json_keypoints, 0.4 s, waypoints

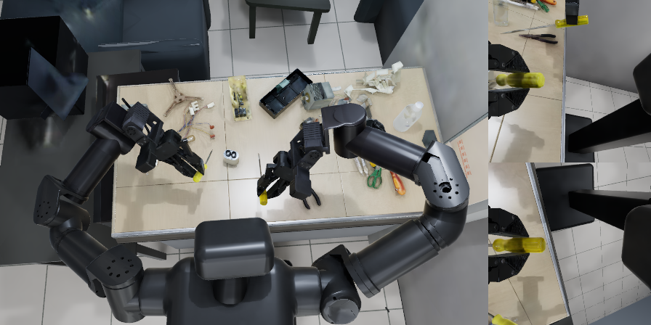R 268 -86 216, -32 46 -83, 23 89 40, 22. L 338 113 199, -37 -59 -72, -26 81 -53, 22. Camera 20 -37 1276, 31 1 -95, 0 -100 -1
{"right": {"points": [306.6, -141.4, 315.3, 262.9, -105.0, 207.5, 272.6, -67.5, 224.5]}, "left": {"points": [382.3, 184.2, 285.0, 332.8, 130.2, 187.7, 343.6, 96.2, 210.2]}}

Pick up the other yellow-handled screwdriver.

{"right": {"points": [341.5, -156.5, 326.9, 279.7, -92.7, 245.7, 287.1, -76.6, 255.1]}, "left": {"points": [465.0, 169.8, 302.6, 406.7, 85.5, 239.3, 417.9, 72.2, 250.1]}}
